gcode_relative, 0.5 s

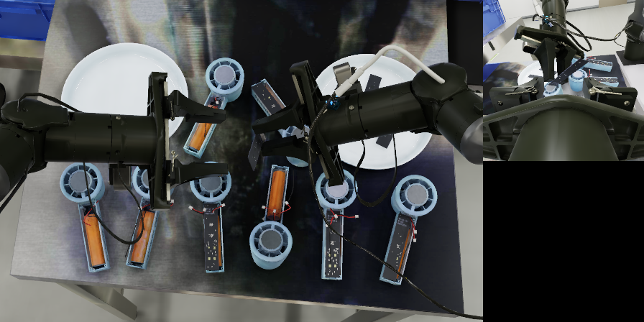R 279 -27 150, -2 88 -47, 70 34 62, 19. L 254 40 188, 10 -94 -34, -99 -5 -17, 54. Camera -20 13 859, 35 -1 -94, 0 -100 1

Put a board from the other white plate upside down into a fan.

T1 G91 G1 X-11.8 Y5.6 Z-17.9 A0.0 B25.1 C-11.5 S15.1
T2 G91 G1 X0.1 Y0.4 Z0.3 A0.0 B0.0 C0.0 S53.6
